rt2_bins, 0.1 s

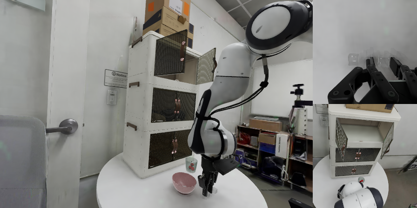R 474 2 24, 0 0 -100, 1 100 0, 38. Camera 148 564 442, 82 -57 -2, -57 -82 7

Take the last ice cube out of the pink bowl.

0 128 128 135 128 128 127 147
